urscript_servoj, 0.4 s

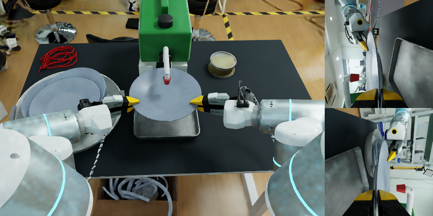R joints -79 92 -50 133 -23 73 -114, 636 -87 154, 29 91 -30, 13 27 95, 4. L joints 67 95 51 132 29 80 119, 644 106 150, 43 -87 -23, -10 21 -97, 3. Camera 57 38 845, 63 -2 -78, -2 -100 1
servoj([-1.3766, 1.6133, -0.8793, 2.3139, -0.3939, 1.2753, -1.9982]) # right
rq_move(248) # right
servoj([1.1709, 1.6654, 0.8934, 2.2990, 0.5075, 1.3909, 2.0725]) # left
rq_move(249) # left

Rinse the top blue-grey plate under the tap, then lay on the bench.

servoj([-1.3778, 1.6159, -0.8782, 2.3083, -0.3926, 1.2734, -1.9996]) # right
rq_move(255) # right
servoj([1.1589, 1.6685, 0.8952, 2.2901, 0.5394, 1.3800, 2.0516]) # left
rq_move(255) # left
